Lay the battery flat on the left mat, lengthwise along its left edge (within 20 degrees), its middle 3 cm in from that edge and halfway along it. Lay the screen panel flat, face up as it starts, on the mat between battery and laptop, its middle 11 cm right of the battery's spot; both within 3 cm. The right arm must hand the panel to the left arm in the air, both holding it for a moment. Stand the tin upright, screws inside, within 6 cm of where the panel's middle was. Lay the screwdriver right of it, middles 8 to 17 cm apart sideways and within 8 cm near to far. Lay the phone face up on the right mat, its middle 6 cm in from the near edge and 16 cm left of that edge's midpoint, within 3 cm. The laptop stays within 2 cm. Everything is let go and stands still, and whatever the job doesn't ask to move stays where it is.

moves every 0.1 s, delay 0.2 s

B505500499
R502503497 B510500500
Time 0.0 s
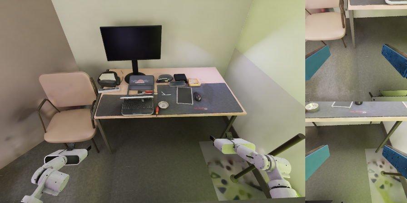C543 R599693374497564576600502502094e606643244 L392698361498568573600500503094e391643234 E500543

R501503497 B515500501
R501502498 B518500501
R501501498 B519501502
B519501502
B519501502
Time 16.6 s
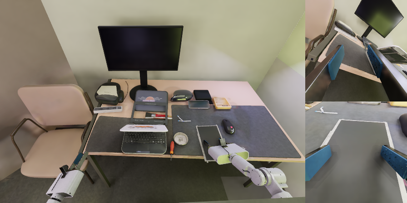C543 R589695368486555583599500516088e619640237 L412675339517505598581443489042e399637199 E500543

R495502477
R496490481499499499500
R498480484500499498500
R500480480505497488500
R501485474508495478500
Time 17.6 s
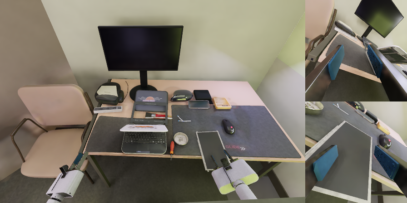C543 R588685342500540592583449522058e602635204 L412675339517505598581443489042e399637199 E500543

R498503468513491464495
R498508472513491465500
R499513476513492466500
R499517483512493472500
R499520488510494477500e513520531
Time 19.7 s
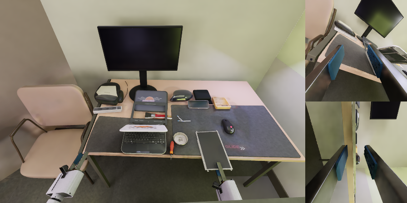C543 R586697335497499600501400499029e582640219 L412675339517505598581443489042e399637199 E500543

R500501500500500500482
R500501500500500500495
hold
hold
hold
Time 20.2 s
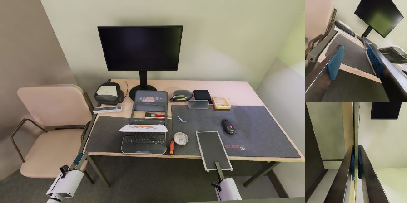C543 R586697337497499600501400499004e582640220 L412675339517505598581443489042e399637199 E500543

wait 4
R500495500
R500490499
R499479495 L502501499499501500500
R498471491 L504500498498503499500
R488474487500491500497 L514500492494509495500
R479480486500483500497e539494468 L523501487490515493500
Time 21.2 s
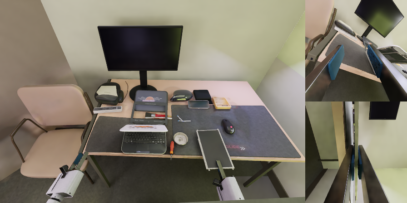C543 R586691336497499600500400499004e583638214 L413675339518506598581442488042e396637200 E500543

R471487487500476499497e558498480 L530501483488521491500
R464491487500471499497 L535500481486524489500
R463493487500469499497 L535501480485525490500
R463493487500469499496 L535500480486525490500
R463493488500469499496 L534499480486524490500
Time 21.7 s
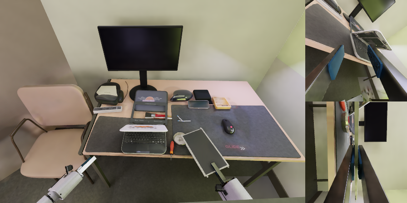C543 R572682328459500591501400500004e605636206 L428675331552518584562425477042e367631206 E500543

R464492489501469499496 L532499481486523490500
R464492490501469499497 L532499482487523489500
R464492490501469499496 L532498482487524489500
R464491491501469499497 L533496483487524489500
R464490492501469500497 L532495484488524489500e524502554
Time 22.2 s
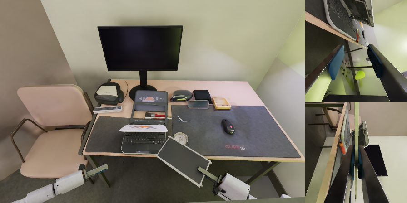C543 R552678320416500554501400501004e629636226 L448675321586519547532408479042e343619241 E500543

R464491492501469500497 L534495483488524489500e538515541
R463490491501468500497 L535496481488524489500
R470490494501475500497 L529496484490519490500
R478492497502482500497 L523497489493514493500
R489496499501491500497 L512499494496507497500
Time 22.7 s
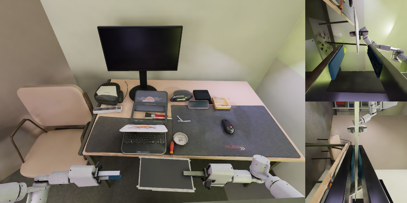C543 R533674314400500500500400500004e628635259 L464673312600505503505400495042e356620268 E500543

R496497501 L504498499
hold
hold
hold
L508501498500500499487
L516501497500500499487
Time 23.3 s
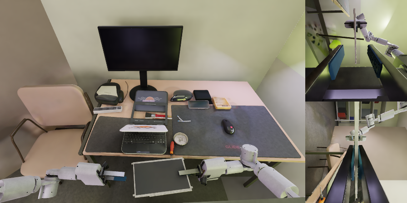C543 R529673313401500488500400500004e622633270 L469672310600500494500400499042e366623273 E500543

L524501495500499500493
L528502494e512514487
L527501495e516515487
L524501497
L519500498
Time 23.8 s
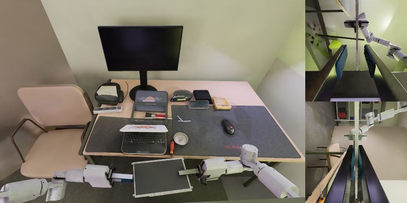C543 R529673313401500488500400499004e622633270 L479673308600500495500400500030e370627271 E500543

L515499499
L508500499500500500471e508507493
L502500500500500500471e505506493
L500500499500500499482
L500500500500500500495
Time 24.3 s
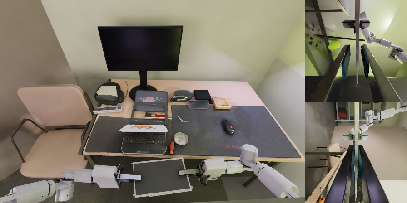C543 R529673313401500488500400500004e622633270 L487673308600500495500400500012e375630269 E500543

hold
hold
hold
hold
hold
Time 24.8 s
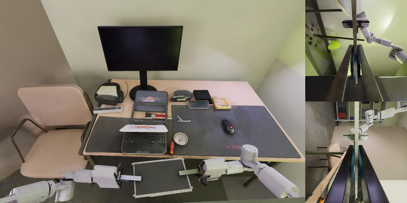C543 R530673313401500488500400500004e622633270 L487673308600500495500400499004e375631268 E500543

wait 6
R504500500500500500536 L497501500
R508501500500500500536 L493501500
R519501502499501500528 L480500502501499499497
R529500504498501500514 L468500504501498499497e486502485
R528501511493510502500 L460501507500487500497e471506458
R522501517488518504500 L456503508500477500497
R518503520482525505540 L451506509499470500498
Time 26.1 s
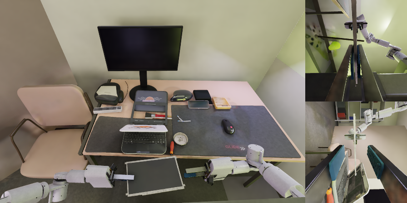C543 R538673315400499491501400503039e626632268 L477673309600500500500400499003e371631262 E500543

R516502525479531506540 L450506511500465500498
R515504524478532506540 L451507510499464500498
R515505523478531506530 L453507509498465499498
R515504524478531507517 L452506510499465499498
R515505523478531507500 L450505511499464500498
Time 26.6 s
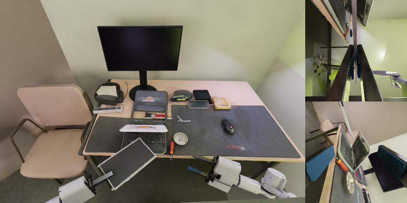C543 R546673329409497542519408533083e633635243 L451676315583500556501400499003e366634221 E500543

R515504524478532506500e493497463 L458506517499463500498
R515505524477533506500e490499475 L467507523499464499498
R512506525475524505500 L484507536498472499498
R509508525473515504500 L496508547497480499497
R508510531470500499500 L503507553498490500497e529513536
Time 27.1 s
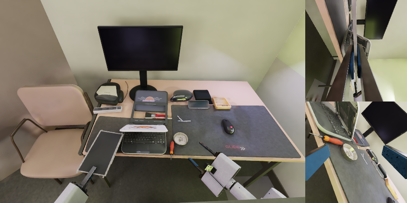C543 R553675343447517583552430548093e633632228 L430680325533502595501400502003e398636196 E500543

R503513533466488499500 L506506553498497500498e506514542
R513513540465485497500e540384658 L506506553498500500497
R481514507468484503500e499394634 L506505554498500500497
R491510508475489502500e473393617 L503502531
R531496541487496494500e461386599 L500498510
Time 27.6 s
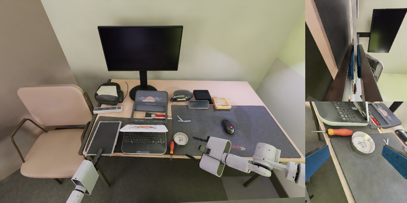C543 R549683352441557556545466582093e651607278 L430685351520507598500400507004e411641213 E500543

R537501547489497493500e430394590 L501501512
R524494543491493494500e411413571 L501501512
R512496541487492497500e399447552 L502500518500500501497
R501493533490491498500e422476529 L501501513e495502511
R490500514492491498500e451500512 L500498505e493501504
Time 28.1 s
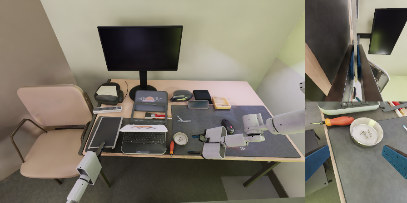C543 R555688362439572532537491593093e627569317 L431686360520508598500400508004e412643223 E500543

R488507507495495499500
R494507503498497500500
R498503500
hold
hold
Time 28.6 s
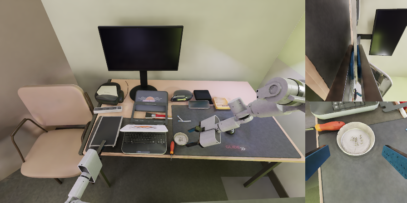C543 R552688369438576518528500596093e605566323 L431686362519508598500400509004e411643225 E500543

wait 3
L504502502499500500497
L508505503498501500497
L510510503497501500497
L510512504496500500497
L506510503
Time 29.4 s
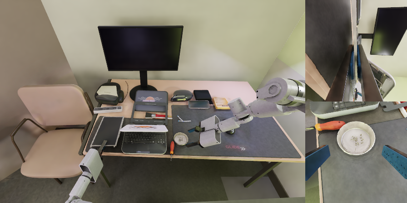C543 R552688369438576518528500596093e605566323 L433687363520510597501401510004e411643226 E500543

L502508501498500500497
L500504500497500500535
L500502500496500500535e497500496
L500501499492500501526e502500491
L500501499488500500513
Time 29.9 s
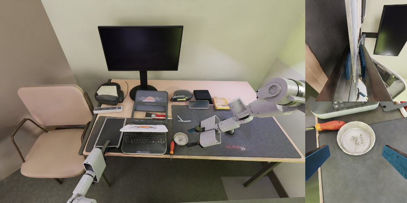C543 R552688369438576518528500596093e605566323 L435691364520515597501401515019e414643228 E500543

L501501497483500501500
L500501496480500501500
L499501489485500501500
L499501483490500501500
L499499476495500500500
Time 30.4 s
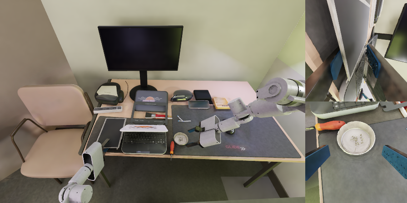C543 R552688369438576518528500596093e605566323 L435691363520540589502409541038e420641224 E500543

L499495473e492498474
L499493479e490499478
L499491485
L499494492
L500500497
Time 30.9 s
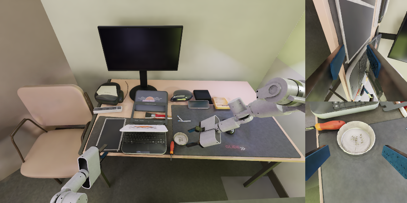C543 R552688369438576518528500596093e605566323 L434688352520546587501411546038e422640215 E500543

hold
hold
R496505502
R493511503
R487515503
R483516505499501500500
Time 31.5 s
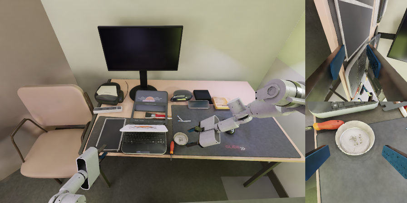C543 R551690370438576518528500596093e604568322 L434687351520546587501411546038e422640213 E500543

R481511505
R480506505
R484503505
R488502503
R494501501500500500460
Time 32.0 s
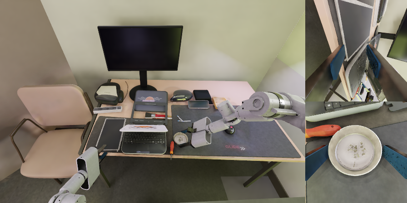C543 R542695372438576518529501596093e598575322 L434687351520546587501411546038e422640213 E500543

R498500500500500500460
R500500500500500500460
R500500500500500500460
R500500500500500500460
hold
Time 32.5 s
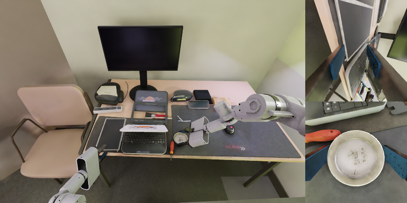C543 R540695373438576518529501596087e596575321 L434687351520546587501411546038e422640213 E500543

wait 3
R502494501
R504488502500501500490
R514486511501509500490
R524487518500515500490
R536492526500523500490
R543497531500529500490
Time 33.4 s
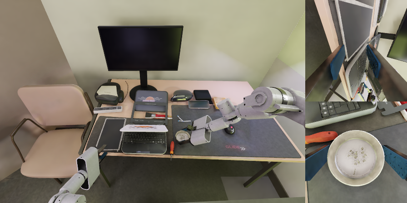C543 R544691375440577523536501593087e599571322 L434687351520546587501411546038e422640213 E500543

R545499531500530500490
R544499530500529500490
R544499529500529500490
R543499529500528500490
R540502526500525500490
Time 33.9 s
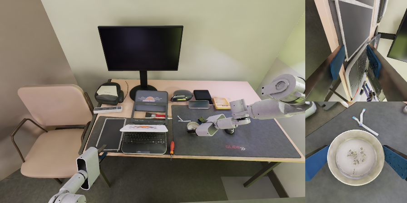C543 R565690392459576550578500563087e609567322 L434687351520546587501411546038e422640213 E500543

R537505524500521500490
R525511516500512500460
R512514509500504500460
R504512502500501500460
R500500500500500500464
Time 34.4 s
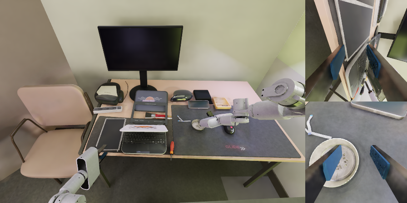C543 R583692405479576561595500532043e610571321 L434687351520546587501411546038e422640213 E500543

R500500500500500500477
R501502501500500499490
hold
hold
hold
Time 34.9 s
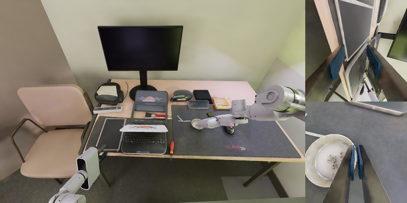C543 R583693406480576562595501530005e607573321 L434687351520546587501411546038e422640213 E500543

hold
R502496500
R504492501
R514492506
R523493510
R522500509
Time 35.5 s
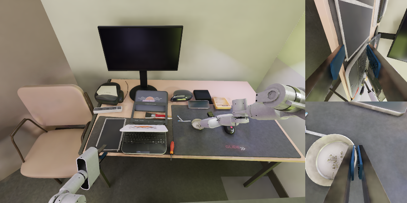C543 R585692406480576561595500531004e607572322 L434687351520546587501411546038e422640213 E500543

R518507507
R510509503
R503508500
R501505499500499500522
R500502499500499500522
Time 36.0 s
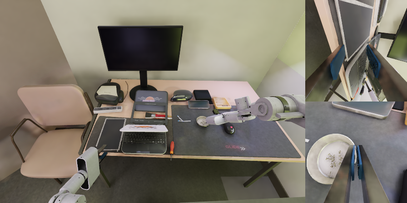C543 R593692411480576562595501530004e605575322 L434687351520546587501411546038e422640213 E500543

R500500500500500500515
hold
hold
hold
hold
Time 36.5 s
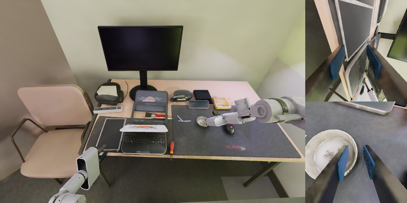C543 R594694410479576561595500531025e607575321 L434687351520546587501411546038e422640213 E500543

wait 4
R501491494
R503482489
R501473485
R499474479501503501500
R497480488501503502500e554494481
R487495478499504502500e546515476
R484494485502504501500
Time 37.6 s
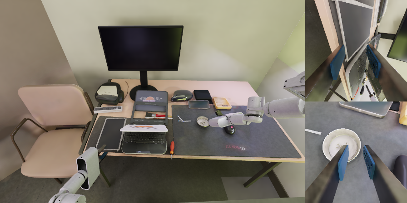C543 R594686401480576561595499532025e623567318 L435687351520546587502411546038e422640213 E500543

R475490480505505499500e530531477
R464495466505507500507
R456503457504507500507
R455504457504508499500
R453504457504508500500
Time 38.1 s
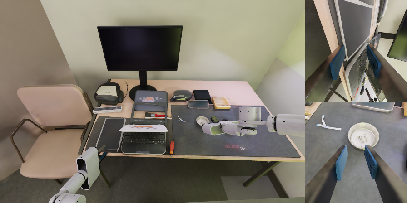C543 R580683387485573566598500521030e637580309 L434687351520546587501411546038e422640213 E500543

R452504456504507500500e468544495
R451504455503507500500e461547492
R450505455503508501500
R449505457503508501500
R445506473502505500500
